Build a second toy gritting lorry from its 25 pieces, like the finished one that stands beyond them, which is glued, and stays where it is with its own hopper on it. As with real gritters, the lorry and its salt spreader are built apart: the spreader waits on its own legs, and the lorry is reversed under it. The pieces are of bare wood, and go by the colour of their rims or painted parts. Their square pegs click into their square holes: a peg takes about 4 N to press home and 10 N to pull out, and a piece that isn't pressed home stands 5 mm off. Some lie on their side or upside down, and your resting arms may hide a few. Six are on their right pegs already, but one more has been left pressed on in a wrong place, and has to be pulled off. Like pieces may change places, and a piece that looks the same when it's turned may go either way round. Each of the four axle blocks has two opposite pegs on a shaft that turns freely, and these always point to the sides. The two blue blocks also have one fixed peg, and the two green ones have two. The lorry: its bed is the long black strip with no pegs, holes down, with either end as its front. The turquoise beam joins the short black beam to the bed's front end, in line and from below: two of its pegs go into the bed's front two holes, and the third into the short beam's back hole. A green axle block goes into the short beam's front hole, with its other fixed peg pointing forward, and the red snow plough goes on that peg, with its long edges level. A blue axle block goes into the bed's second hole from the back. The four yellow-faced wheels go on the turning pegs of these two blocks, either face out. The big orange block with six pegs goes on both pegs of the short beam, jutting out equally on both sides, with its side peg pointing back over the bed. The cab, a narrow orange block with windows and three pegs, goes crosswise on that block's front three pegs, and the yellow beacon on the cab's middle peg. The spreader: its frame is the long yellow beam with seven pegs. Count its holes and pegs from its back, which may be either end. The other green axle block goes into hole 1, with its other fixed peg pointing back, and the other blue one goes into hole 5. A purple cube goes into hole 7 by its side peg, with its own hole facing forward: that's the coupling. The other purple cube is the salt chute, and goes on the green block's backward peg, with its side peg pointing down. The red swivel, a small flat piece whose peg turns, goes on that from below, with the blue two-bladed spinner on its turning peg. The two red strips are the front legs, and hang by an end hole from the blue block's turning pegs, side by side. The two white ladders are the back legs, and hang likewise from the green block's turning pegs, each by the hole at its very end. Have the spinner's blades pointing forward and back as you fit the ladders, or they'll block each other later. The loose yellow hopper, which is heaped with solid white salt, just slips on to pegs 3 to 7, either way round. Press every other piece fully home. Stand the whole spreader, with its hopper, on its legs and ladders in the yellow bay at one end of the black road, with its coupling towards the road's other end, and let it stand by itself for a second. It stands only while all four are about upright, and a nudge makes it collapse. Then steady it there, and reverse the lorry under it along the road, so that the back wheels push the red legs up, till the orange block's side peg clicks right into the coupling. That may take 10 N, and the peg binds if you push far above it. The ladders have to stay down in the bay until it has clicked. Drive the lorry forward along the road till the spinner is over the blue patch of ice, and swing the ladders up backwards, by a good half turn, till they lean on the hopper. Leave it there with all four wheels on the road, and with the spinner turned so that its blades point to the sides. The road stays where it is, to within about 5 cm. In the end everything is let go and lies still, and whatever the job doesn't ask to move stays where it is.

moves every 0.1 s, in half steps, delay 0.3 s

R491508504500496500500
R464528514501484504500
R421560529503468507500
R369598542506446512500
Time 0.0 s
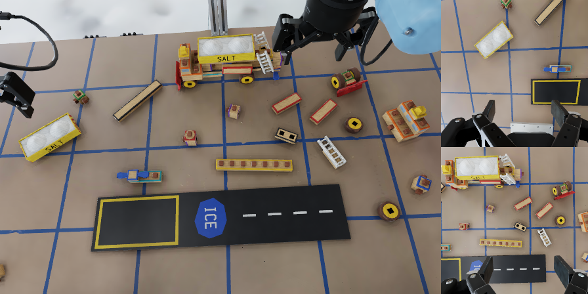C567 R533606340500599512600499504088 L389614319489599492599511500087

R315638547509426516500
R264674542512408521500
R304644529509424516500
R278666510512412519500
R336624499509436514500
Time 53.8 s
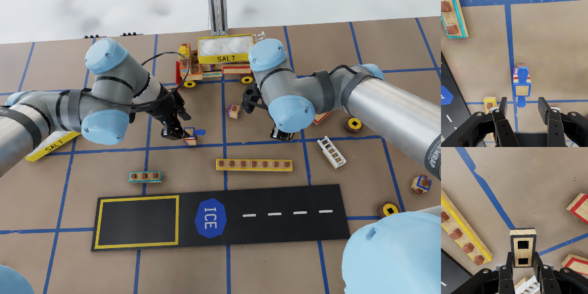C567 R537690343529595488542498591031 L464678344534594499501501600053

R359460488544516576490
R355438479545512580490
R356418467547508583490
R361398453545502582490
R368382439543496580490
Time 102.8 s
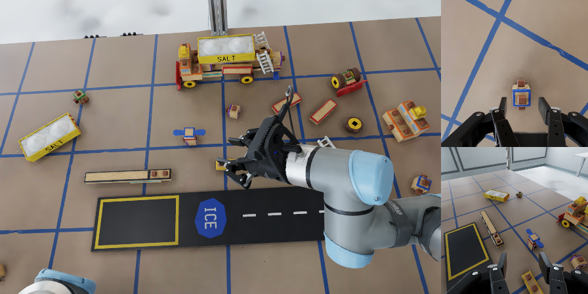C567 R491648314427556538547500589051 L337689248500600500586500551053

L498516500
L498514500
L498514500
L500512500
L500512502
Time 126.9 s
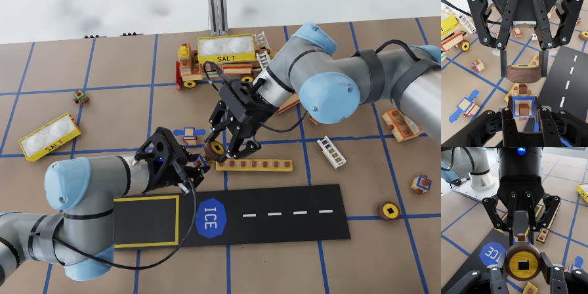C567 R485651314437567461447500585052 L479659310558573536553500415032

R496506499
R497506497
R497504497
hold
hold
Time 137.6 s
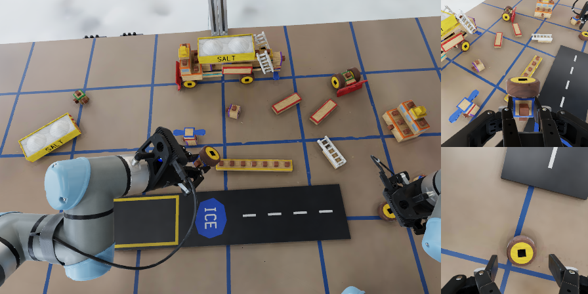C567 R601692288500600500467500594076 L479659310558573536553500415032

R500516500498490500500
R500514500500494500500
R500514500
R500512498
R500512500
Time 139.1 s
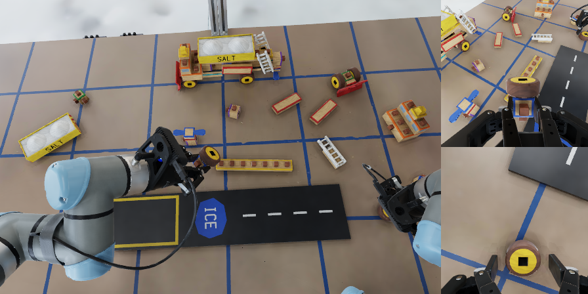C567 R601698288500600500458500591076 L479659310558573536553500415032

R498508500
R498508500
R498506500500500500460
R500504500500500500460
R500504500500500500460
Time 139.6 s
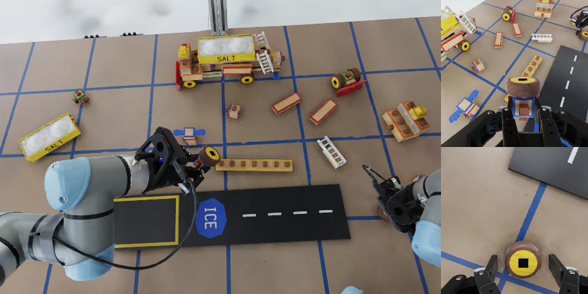C567 R601699288500600500458500591076 L479659310558573536553500415032

hold
R500502500500500500460
R500500500500500500460
R497496495500500500460
R497496497500500500460
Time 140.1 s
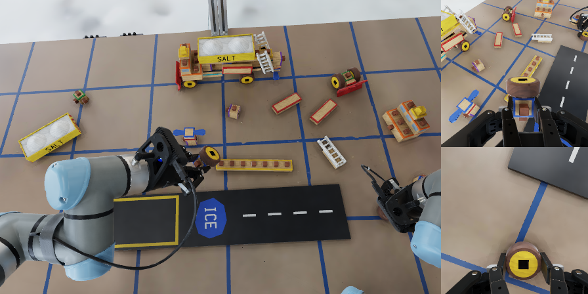C567 R601700288500600500458500591052 L479659310558573536553500415032

R499496498
R499496498
hold
hold
hold
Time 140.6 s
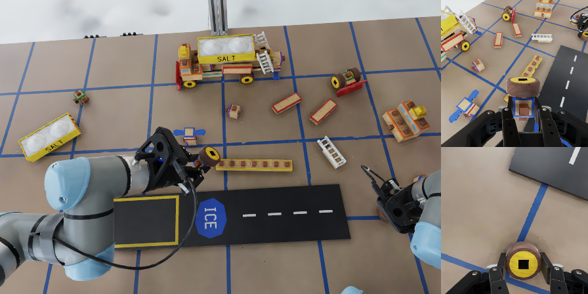C567 R600699288500600500458500591052 L479659310558573536553500415032

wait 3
R500498500
R500496500
R500490500
R500486502
R501478502
R501472502
R501466502
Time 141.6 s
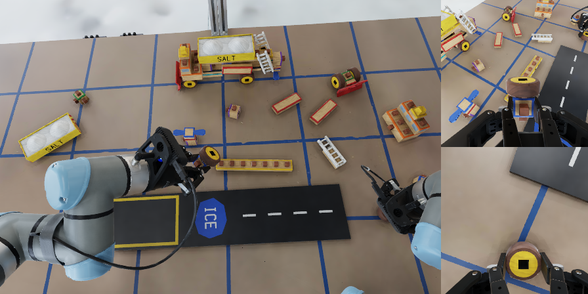C567 R600699288500600500458500591052 L479659310558573536553500415032

R501464502
R501464502
R501468502
R501474502
R501480502
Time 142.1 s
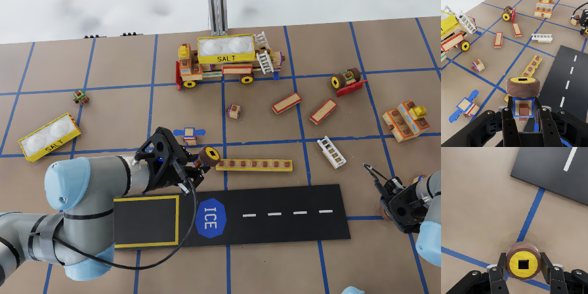C567 R600695288500600500458500591052 L479659310558573536553500415032

R501488502
R501492502
R501496502
R501498502
R501498502
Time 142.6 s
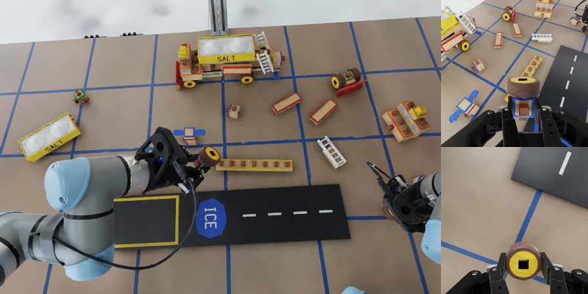C567 R600691288500600500458500591052 L479659310558573536553500415032

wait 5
L502502500496498499490
L503504505490496498490
L507508512481490495490
L512510521469484493490
L518514529457478492490
L523518534445472491490
L528520537432464492490
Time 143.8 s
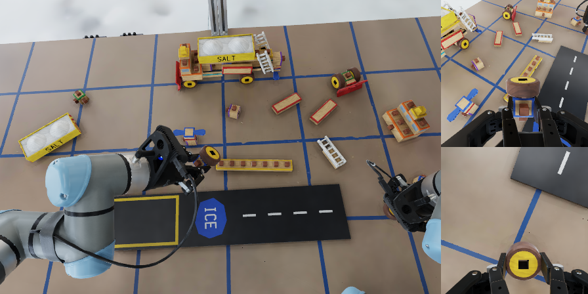C567 R600691288500600500458500591052 L479659310558574535554498416032

L532522538423458495490
L537522535415452497490
L540520532408448499490
L543516526403444504490
L544512521399440509490
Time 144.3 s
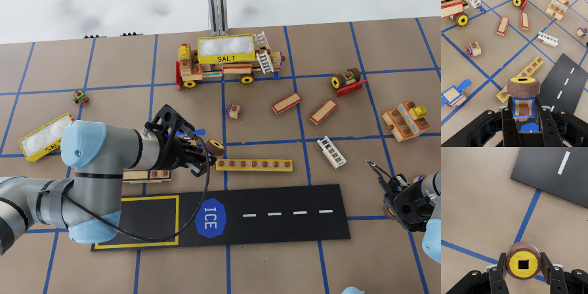C567 R600691288500600500458500591052 L483662316557580520566471431032

L544508514398438515490
L546502506397438521490
L543498500399440528490
L543492492402442533490
L540486487407444536490
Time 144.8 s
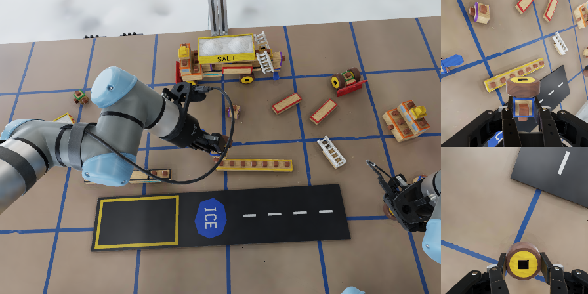C567 R600691288500600500458500591052 L489664320553585494582448475032

L537482482413448539490
L536478480419452541490
L532476477427456541490
L528476478436462538490
L523478479447468535490
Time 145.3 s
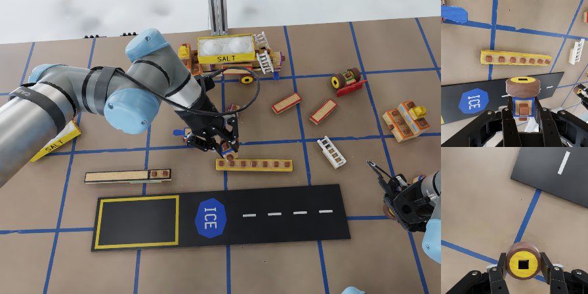C567 R600691288500600500458500591052 L495663319546583468589459522032

L519480482458476529490
L513486487470484522490
L508490492480490514490
L505496495488494507490
L503498497495496505490
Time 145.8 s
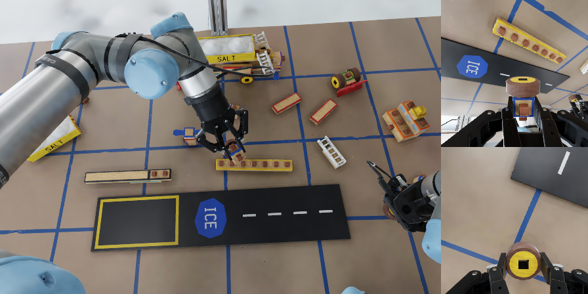C567 R600691288500600500458500591052 L499660316539577449586490550032

hold
hold
hold
hold
hold
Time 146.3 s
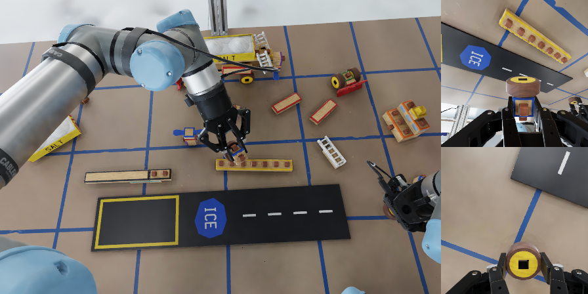C567 R600691288500600500458500591052 L500659315537575444584499554032

hold
R490490516504490499490
R456464556516462493490
R402424605534426487490
R339378645552390481490
R356390625547404484490
R315366623553390484490
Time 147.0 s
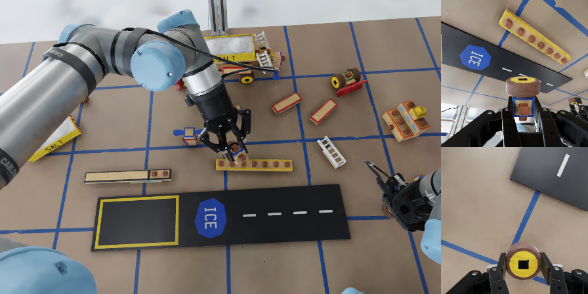C567 R598690290500600502453499588052 L500659315536575444584500554032

R301360604553394484490
R339386576542416487490
R360402554535432490490
R408434532524456493490
R443458517515474497490
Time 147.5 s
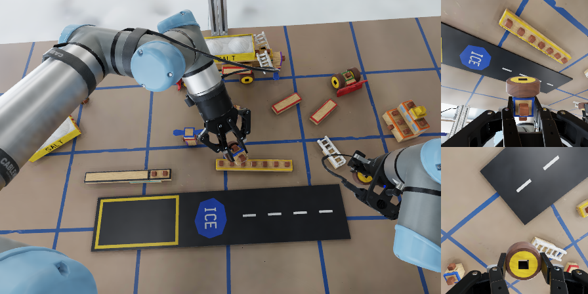C567 R578675307502597525418487555052 L500659315536575444584499554032

R469476511509486498490
R484486507504494499490
R493492504
R497494503
R500496502
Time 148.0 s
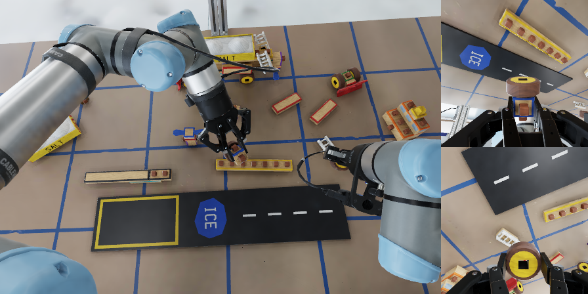C567 R561664313497592538405485528052 L500659315536575444584499554032

hold
hold
hold
hold
R489500504502494500490
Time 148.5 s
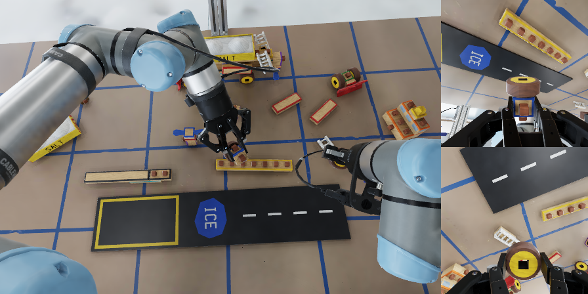C567 R560662314496592539405485526052 L500659315536575444584499554032

R457494510511480498490
R408486518522458495490
R352476519532436493490
R299468509543416490490
R262458492552404489490
R242450469558398489490
R298460468545422492490
R308460451545426494490
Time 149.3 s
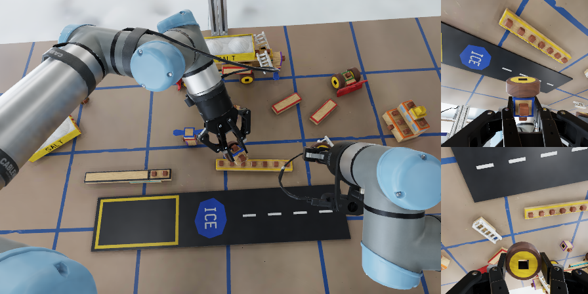C567 R549660317490588547401486507052 L500659315536575444584500554032

R334464445538436494490
R366470448531448497490
R407480460523464497490
R443490472513478499490
R469498483506488499490
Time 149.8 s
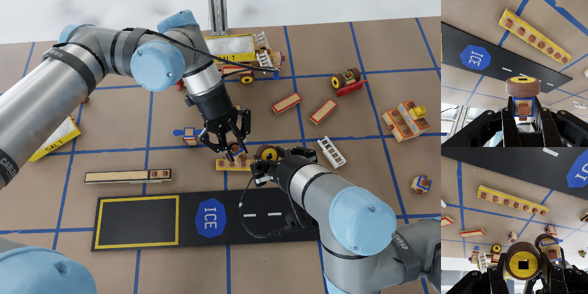C567 R516653313470574560408495460052 L500659315536575444584500554032

R486502491502494500490
R493504494
R497504495
R499504496
R500504498
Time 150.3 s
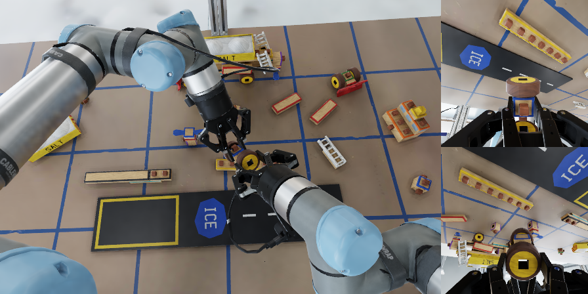C567 R504650309461569562415500447052 L500659315536575444584499554032

hold
hold
hold
hold
hold
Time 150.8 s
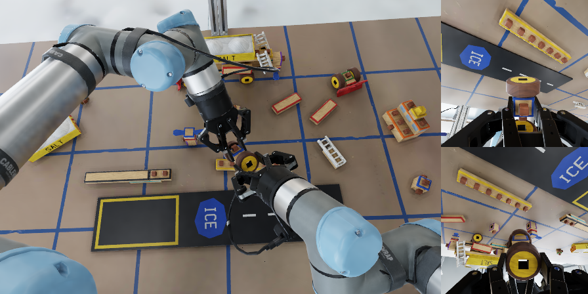C567 R504650308460569561416500446052 L500659315536575444584499554032

R500500502
R500502502
R497504503
R497504505500498498490
R497504505
R497504505
R497504505
R497504505
R497504505
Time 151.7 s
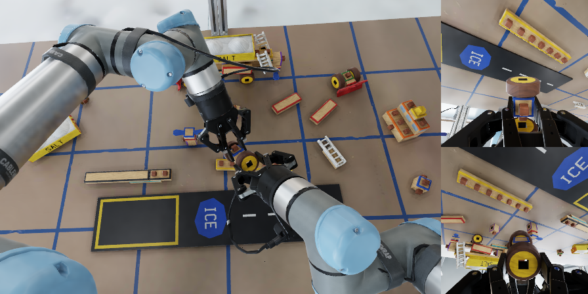C567 R504651309461569561416500446052 L500659315536575444584499554032

R497504505
R497502505
R497502505
R497500505
R497500503
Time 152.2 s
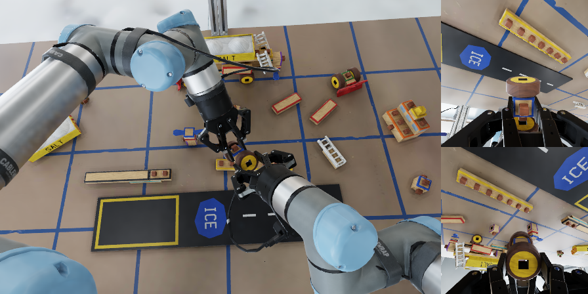C567 R504652309461569561416500445052 L500659315536575444584499554032

hold
hold
hold
hold
hold
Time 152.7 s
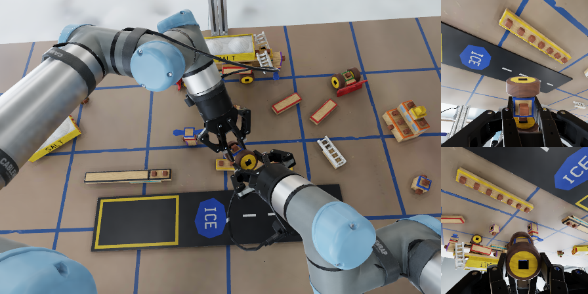C567 R504653310461569561416500445052 L500659315536575444584499554032

R498500501
R498502501502498500490
R498502501
R498504501
R498506501
R497508503
R497508503
R497508503
R497506503
R499504504
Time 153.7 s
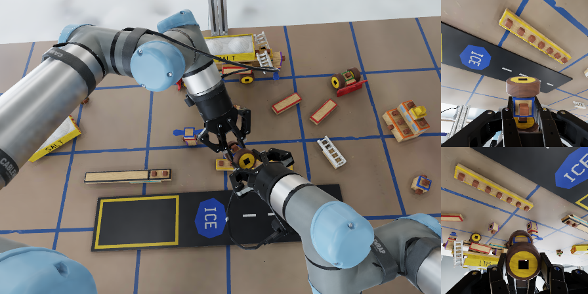C567 R503653311460568561417501445052 L500659315536575444584499554032

hold
hold
hold
hold
R500502502
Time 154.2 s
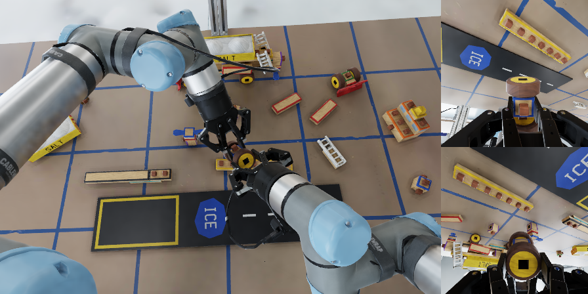C567 R502654311460568561417501445052 L500659315536575445584499554032

R498502501
R497504503498500500490
R497504503
R497506503
R497506505
R497504503
R497504503
R497504503
R497504503
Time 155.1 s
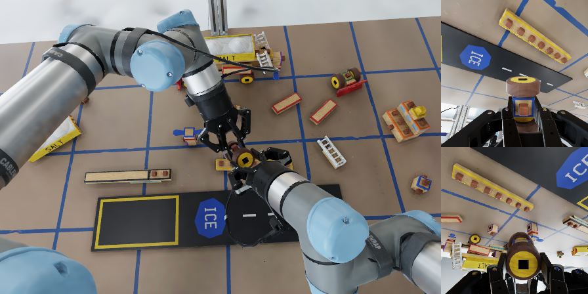C567 R502654312460569561417501445052 L500659315536575444584499554032

R497504503
hold
hold
hold
hold
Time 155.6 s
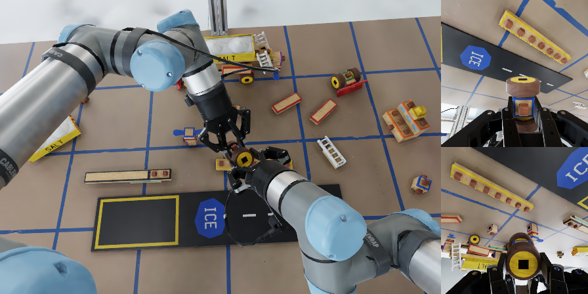C567 R502655312460569560417500444052 L500659315536575445584499554032

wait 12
R500500498499500498524
R500500498499500498524
R503498497499500498524
R503496495500500498524
R506490491500500500523
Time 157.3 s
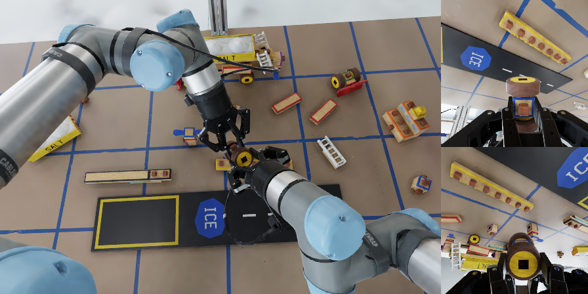C567 R501655313460569560417501444052 L500659315536575445584499554032

R509484486500500500507
R513480480
R516478477
R516476475
R517476473
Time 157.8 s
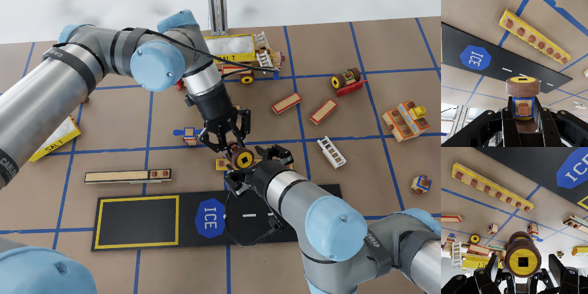C567 R502654312460569560417501444076 L500659315536575444584500554032

R516478475
R516478477
R513484480
R510488484
R507494489
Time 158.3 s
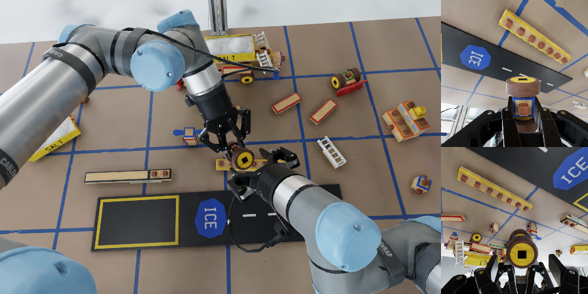C567 R504650309460569560417501444076 L500659315536575444584499554032

R504496493
R503500495
R503500497
R503502497
hold
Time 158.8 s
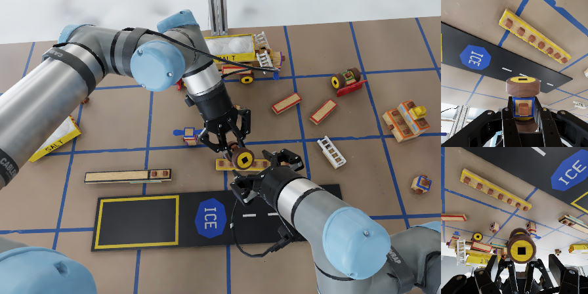C567 R505648307460569560417501444076 L500659315536575444584499554032

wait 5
R512500503
R544500506
R584500509
R615500508
R626500505
